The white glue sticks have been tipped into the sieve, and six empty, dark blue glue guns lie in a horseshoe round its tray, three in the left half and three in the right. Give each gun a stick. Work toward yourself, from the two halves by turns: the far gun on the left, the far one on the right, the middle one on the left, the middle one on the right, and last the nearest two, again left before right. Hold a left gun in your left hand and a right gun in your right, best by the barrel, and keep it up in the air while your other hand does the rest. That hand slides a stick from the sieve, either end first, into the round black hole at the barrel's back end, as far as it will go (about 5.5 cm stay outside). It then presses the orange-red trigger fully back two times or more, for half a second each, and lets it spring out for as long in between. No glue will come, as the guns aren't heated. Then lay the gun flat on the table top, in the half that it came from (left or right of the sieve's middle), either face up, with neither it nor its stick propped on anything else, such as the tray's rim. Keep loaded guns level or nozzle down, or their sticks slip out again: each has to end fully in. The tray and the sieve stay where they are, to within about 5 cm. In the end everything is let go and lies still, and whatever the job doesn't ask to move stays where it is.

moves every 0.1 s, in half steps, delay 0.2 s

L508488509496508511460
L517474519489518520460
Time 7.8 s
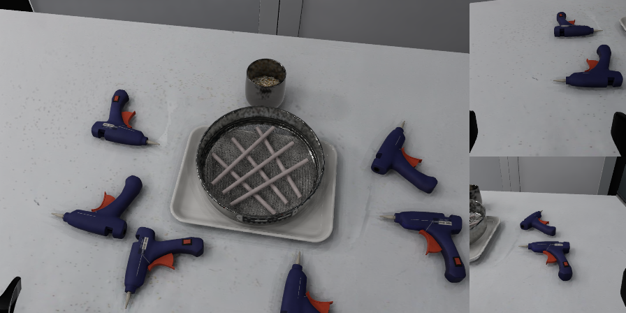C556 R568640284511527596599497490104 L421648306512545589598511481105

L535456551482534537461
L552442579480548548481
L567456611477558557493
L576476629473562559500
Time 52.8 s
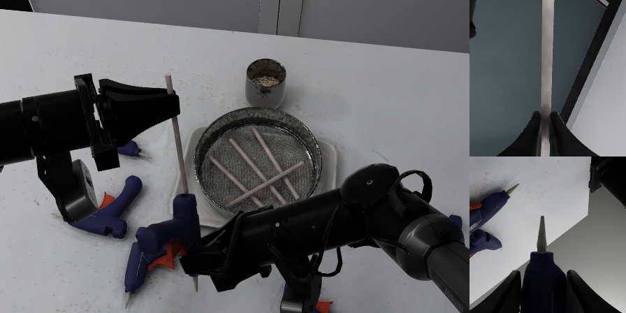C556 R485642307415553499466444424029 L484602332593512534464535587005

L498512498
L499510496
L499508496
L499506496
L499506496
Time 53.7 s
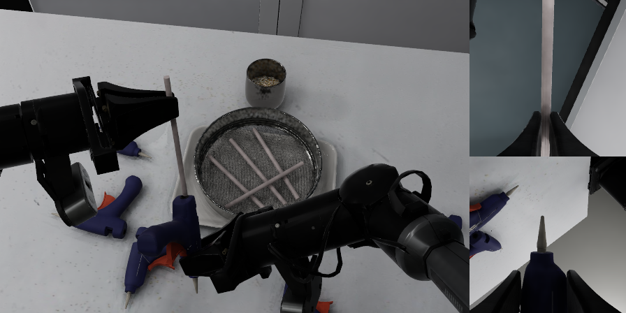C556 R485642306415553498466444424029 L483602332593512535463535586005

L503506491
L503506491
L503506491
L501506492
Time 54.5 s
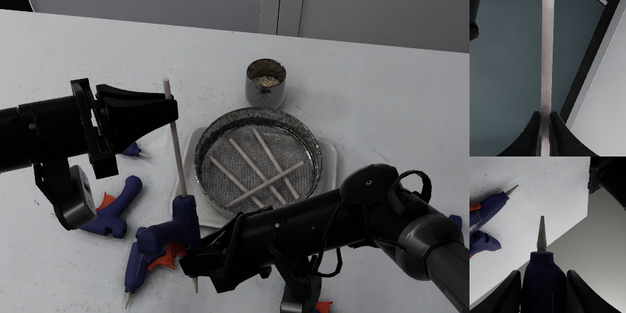C556 R485642306415553499466444424029 L483601331593512535463534586005

L498522527469502497496
L499518520475504498496
L500512510486504498496
L501508504494504501496
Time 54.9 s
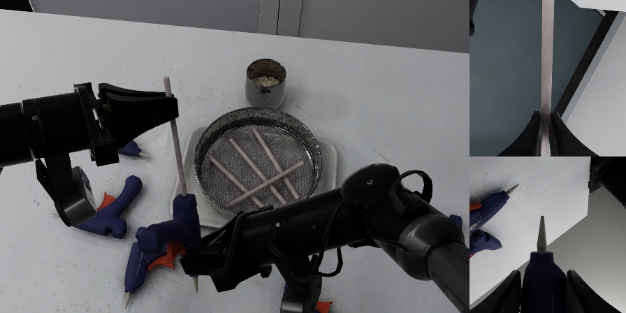C556 R485642307415553499466444424029 L483604333593514534463546581005

L502506502
L502504502
L502504502
L500504500
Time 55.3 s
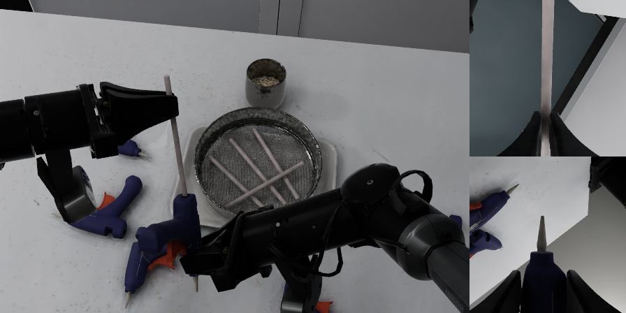C556 R485642307415553499466444424029 L483604334593515533464548580005

hold
hold
hold
L500512510486500500496
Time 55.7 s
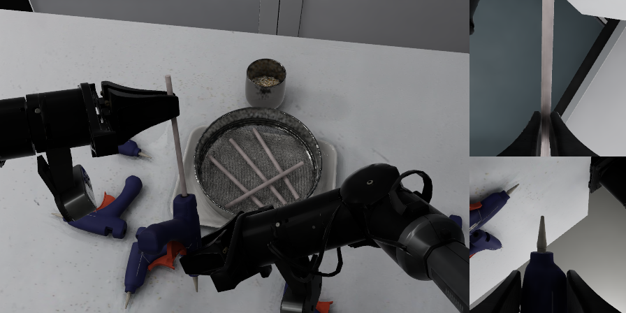C556 R485642306415553499466444424029 L483604334594515532465548580005

L500522522471502499496
L501530528461502498496
L501534528459502499496
L501526516471502499496
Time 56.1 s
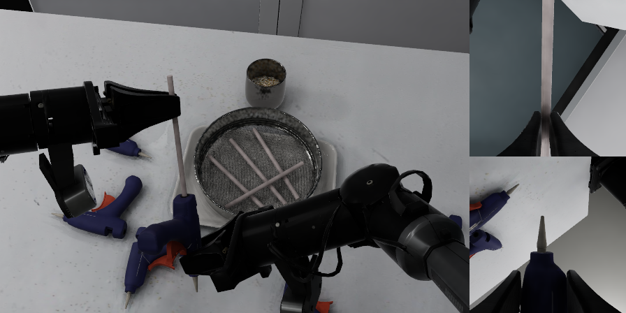C556 R485642307415553499466444424029 L484608336594519528466558574005

L501518504484500499496
L501516492498500500496
L501518484
L501530471504498501496
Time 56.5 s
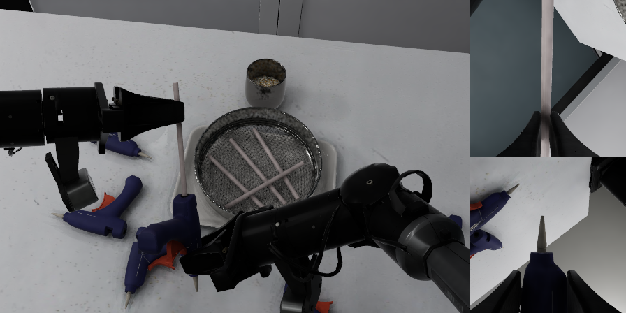C556 R485642307415553499466444425029 L484611337594522524467567567005

L502540461506498501496
L503548455506498501496
R501498504 L505552455506496501496
R501498504 L504548461504494499496
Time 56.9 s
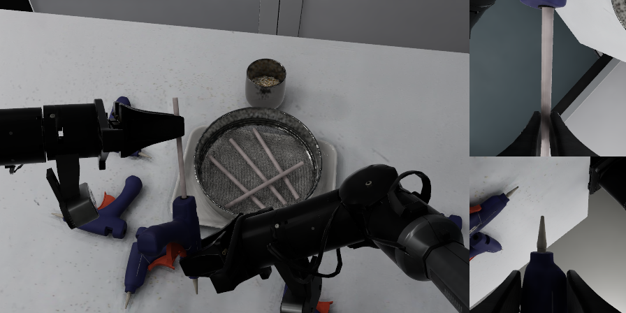C556 R485642306415553498466443425029 L484616332595521524468566568005

R501498504 L501544467504492497496
L500536474504494497496
L500530478504494497496
L500518488502494500496
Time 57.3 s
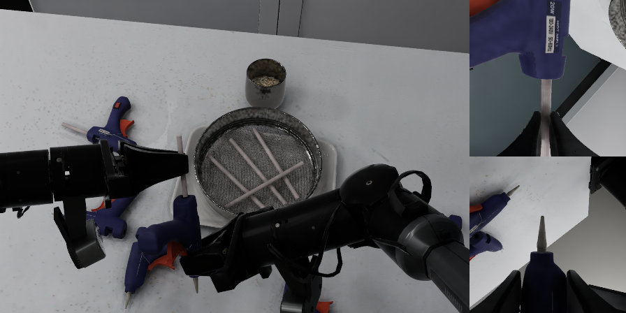C556 R485642307415553499466444425029 L485623326595520526468565569005

L499508494
L499508496
L499508496
L499508496
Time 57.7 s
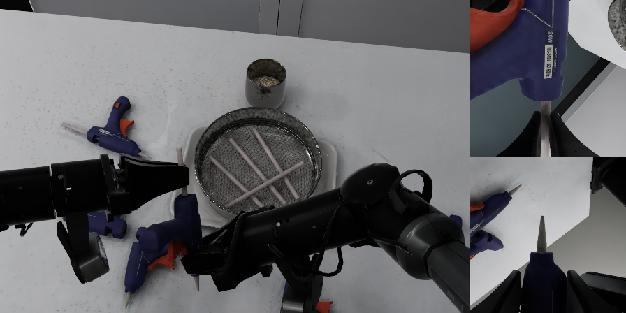C556 R486642307415553499466444424029 L485624325594518527468565569005

L499508496
L499508496
L499506496
L500506498
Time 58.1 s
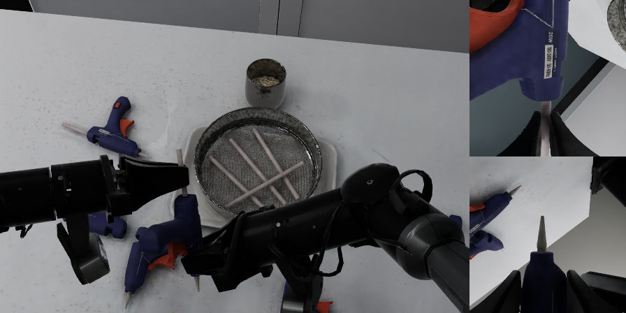C556 R486642307415553499466445424029 L485625325594518528467565569005

L500506498
L500506498
L500506498
L500504498500500500522
L500504498500500500522
L500502500500500500515
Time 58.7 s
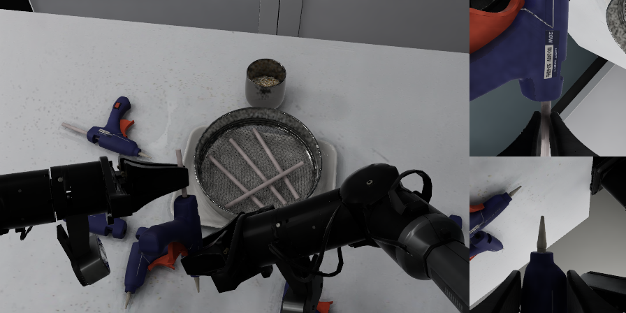C556 R486642307415553499466444424029 L485625324594519528466565568011

R505508495 L499492508
R506508497 L499492506
R506508497 L499492506
R506506497 L499492506
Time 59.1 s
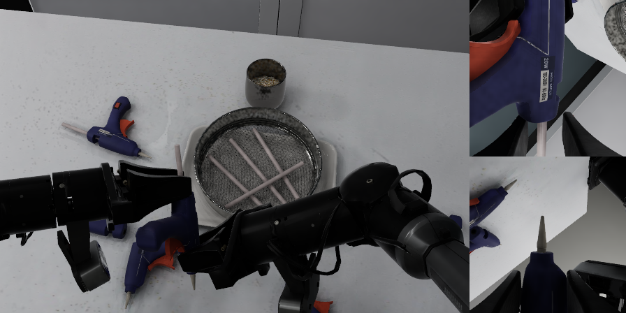C556 R485641307414552499467444424029 L485626323594520528466565568026

R506506497 L477476508
R504506499 L455462509
R510490521514498500490 L451450508477494484540
R513472540526496500490 L456444503454486469540
R522444584553494499490 L474448502432480455536
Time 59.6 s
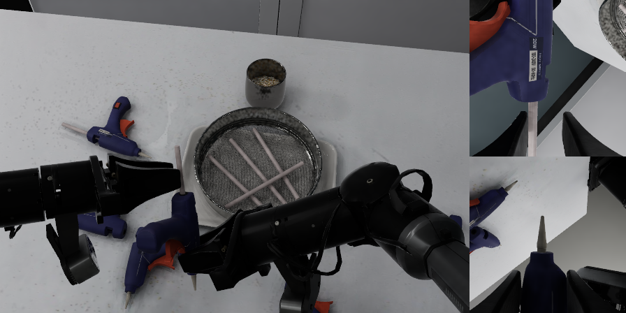C556 R485641307415552499467444424029 L479624325594520529465567566040

R527424617570492496490 L486452500420474446516
R525418642582494493490 L488452502415472437506
R522426657585498488490 L483446505416472431500
R516434643577500487490 L488452514426478435500
